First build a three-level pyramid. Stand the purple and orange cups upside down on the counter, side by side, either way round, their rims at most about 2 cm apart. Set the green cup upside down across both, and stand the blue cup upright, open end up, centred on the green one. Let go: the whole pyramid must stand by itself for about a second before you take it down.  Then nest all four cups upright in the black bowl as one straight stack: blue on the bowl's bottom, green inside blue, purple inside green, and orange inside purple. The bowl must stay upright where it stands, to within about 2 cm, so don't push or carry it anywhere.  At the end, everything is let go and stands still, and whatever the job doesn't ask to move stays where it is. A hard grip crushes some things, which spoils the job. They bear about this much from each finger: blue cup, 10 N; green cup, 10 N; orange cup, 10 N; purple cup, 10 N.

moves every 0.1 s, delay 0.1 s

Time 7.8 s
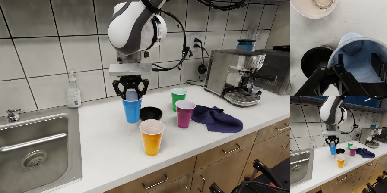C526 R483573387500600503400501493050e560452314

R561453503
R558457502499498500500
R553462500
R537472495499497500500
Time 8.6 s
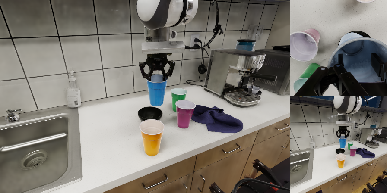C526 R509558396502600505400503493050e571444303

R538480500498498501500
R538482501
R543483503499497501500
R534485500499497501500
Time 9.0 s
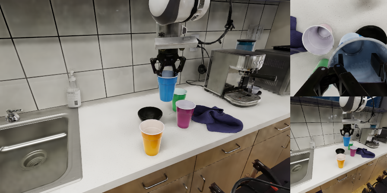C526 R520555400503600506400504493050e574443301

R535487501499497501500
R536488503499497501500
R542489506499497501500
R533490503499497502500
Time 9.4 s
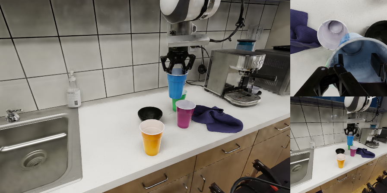C526 R530554404504600506400504493050e576443301

R534493506500497502500
R533496509500497502500
R536498513500497502500
R528498510500497502500
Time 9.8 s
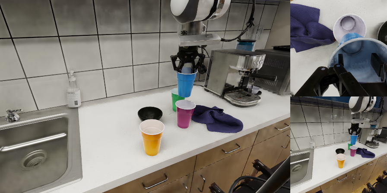C526 R541554408505600506400505493050e578443301

R527502515501497502500
R526506520501497503500
R529509526501497503500
R522507522501497502500
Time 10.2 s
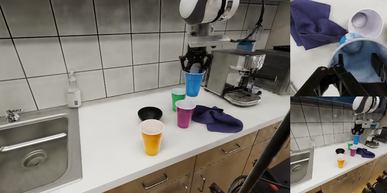C526 R551556412505600506400505493050e579443303

R521509526500497503500
R519511530500497503500
R522513535501497503500
R516510529501497503500
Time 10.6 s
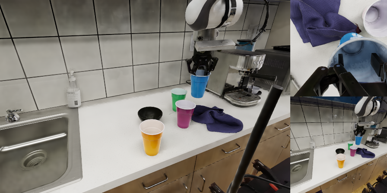C526 R559560418505600505400506493050e580445309

R514513531500497503500
R513514534500497503500
R514517539500497504500
R510512533500498504500
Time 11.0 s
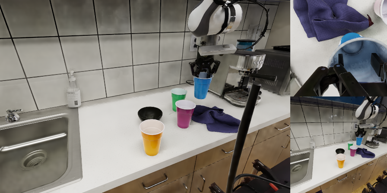C526 R565566426506600505400506492050e580448316

R509515535500498504500
R507517538500498504500
R506519543500497504500
R504515535500497504500
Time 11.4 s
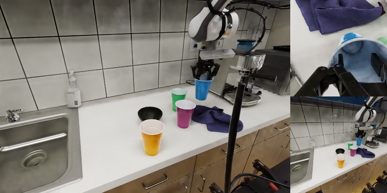C526 R569572434505600504400506493050e580454325

R502517538499497504500
R500518540498498505500
R499518542498498505500
R499514535498498505500
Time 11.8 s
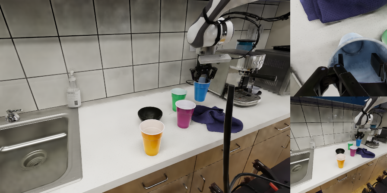C526 R571578444505600504400505492050e579461334

R497512530497498504500
R494509526497498504500
R493506523496497505500
R492505520497497505500
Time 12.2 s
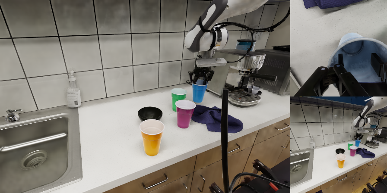C526 R572584452505600504400505493050e579469342

R493503517497498505500
R493502514497498505500
R494500512497498505500
R494499511497498505500
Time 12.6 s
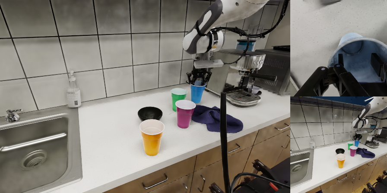C526 R571587457505600502400505492050e578474346

R494499510497498505500
R494499509497498505500
R494498507498498505500
R495496504498498506500
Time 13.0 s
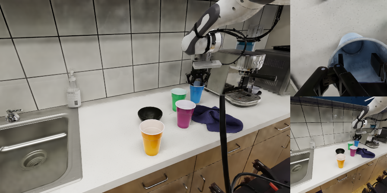C526 R571589459505600502400505492050e578477348

R495494502498498506500
R495493501498498506500
R495492500498498505500
R495492499498498505500
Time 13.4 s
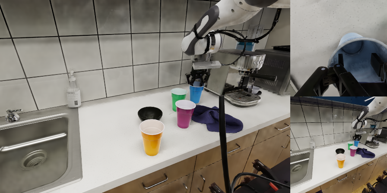C526 R570590460504600502400504492050e578478349

R496493500498498504500
R498495499499499503500
R499498499
hold
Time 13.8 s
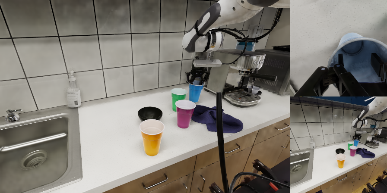C526 R570588460500600500400500491050e579479349

hold
hold
hold
hold
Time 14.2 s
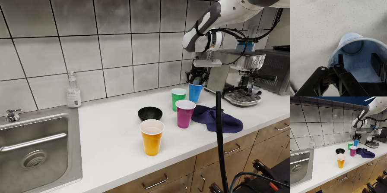C526 R569588460499600500400499490050e580479349

hold
R501512499
R501523499501500498500
R501525499
R501523502
R501515504503500498500
R501507505503500498500
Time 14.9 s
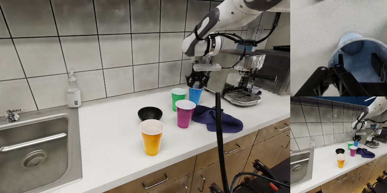C526 R569593459500600498400499490050e579480350

R501507505503500498500
R501507505503500498500
R501508505503500498490
R501507505503500498490
R502507504502500498493
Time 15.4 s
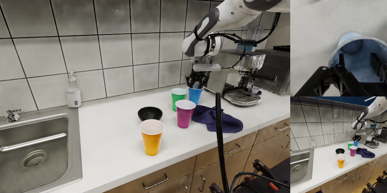C526 R569594459500600499400499490044e579481350

R503505502
R503505500
R503505500
R503505499
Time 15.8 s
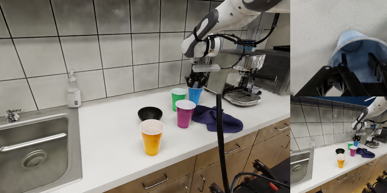C526 R569594460500600501401500490040e579481350

R503505499
R503505499
R503505499
R503491499
R503477499
R503464499
R502451498
R495448484503498498500
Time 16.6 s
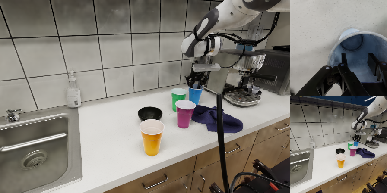C526 R569592461501600502401501489040e579479349

R489451469506495496500
R485459457509493495500
R482466448510492493500
R482470442511493492500
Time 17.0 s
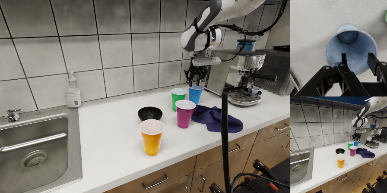C526 R566582458504599509401505484040e577471343

R483472440511493492500
R483471439511493492500
R484471439510493491500
R485470441510494491500
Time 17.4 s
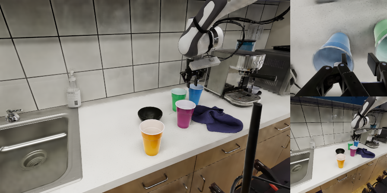C526 R559578446512597521404517476040e574459331

R485470443510493490500
R485470445510493490500
R485471447510493490500
R485472448510493491540
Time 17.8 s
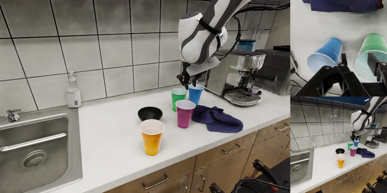C526 R553574431520592532410531470040e572451319

R486473449510493491540
R487474451510493491540
R489476452511493491535
R491477452512493491527
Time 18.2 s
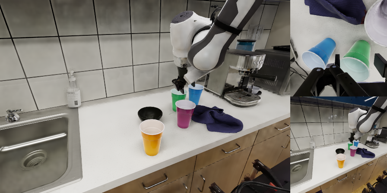C526 R545572417525587543417542464064e573446308

R493478453513494490519
R495481454515495490510
R495483456517495490500
R497484464517496492500
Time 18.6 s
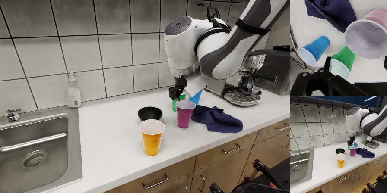C526 R540572402526580554424552460087e575443300

R498490468520494492500
R499495472523492492500
R501501477525490492500
R500504482526489493500
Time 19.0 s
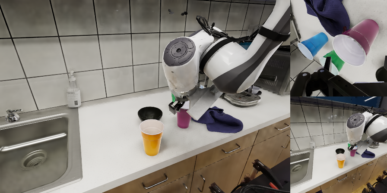C526 R538577389526569567433563461087e574442296

R500497494514479478500
R498491504503469461500
R497484512494463447500
R497479517491459439500
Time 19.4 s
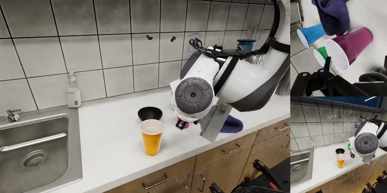C526 R538582382522559578459578453087e571443297

R497478517489456436500
R497478516488455433500
R497479516487454432500
R497479516487453431500
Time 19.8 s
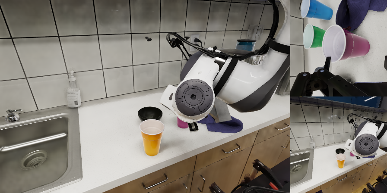C526 R539582382522558578529573438087e570443297

R497479516486453430500
R497479516486452429500
R497487513497462444500
R497495511507471460500
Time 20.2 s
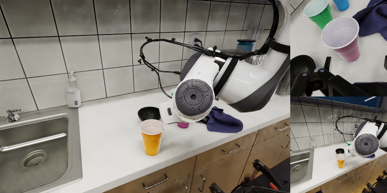C526 R539582383522557579586527457087e570443297

R497502509516479475500
R496508507520484485500
R494511510522487490500
R493513512522488494500
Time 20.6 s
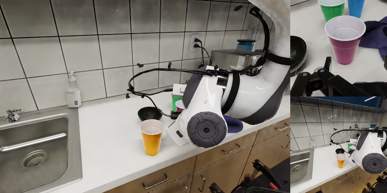C526 R541586382517544588598501480087e563446302

R491508513518492497500
R490506517513495500500
R489502521510497502500
R488498525509498503500
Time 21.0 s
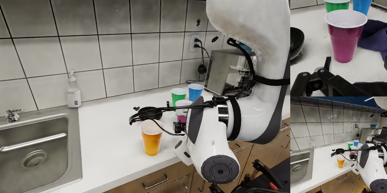C526 R542593382512533594599497489087e552453310

R489495525508499503500
R492494525507500503500
R493493524507500503500
R493493524507500503500
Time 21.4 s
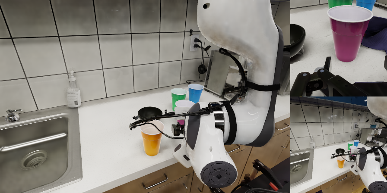C526 R541597384510532594599496491087e549457313

R494493524507501503500
R494492523507501503500
R493490521507501504500
R493488519507501504500
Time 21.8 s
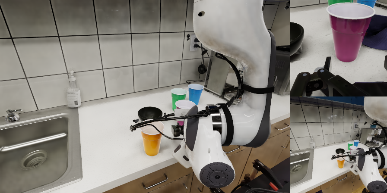C526 R542599385510531594599496491087e547459315

R493486518506501504500
R493485518506500503500
R493484517506500503500
R494486514505501503500
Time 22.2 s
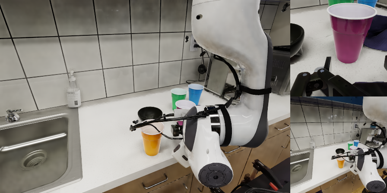C526 R541598387510529595600497491087e546460316

R496490509503501502500
R497494503
R498496499
R499498497
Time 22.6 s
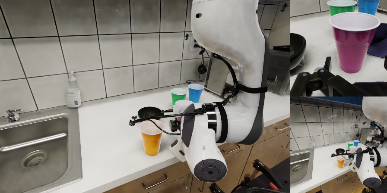C526 R540596391510526596599500490087e547460317

R500498497
R501498498
R502498498
R502498498
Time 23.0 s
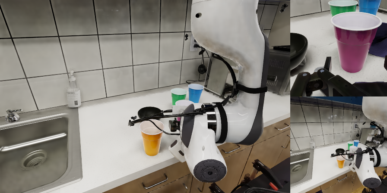C526 R540596391510526596599500490087e547460317

R502498498
R501498499
hold
hold
hold
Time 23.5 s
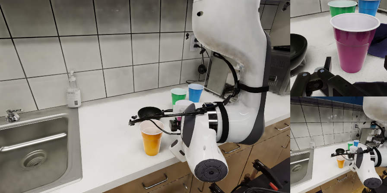C526 R540595390510526596599500490087e548459317

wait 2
R501506511
R502511522
R503515531
R503520536
R503523532
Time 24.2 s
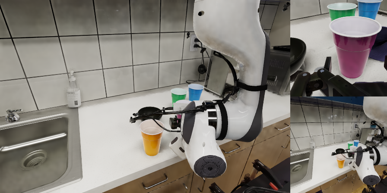C526 R541595394510525596599501490087e548460318

R501524528
R500524524
R499522521
R499520519
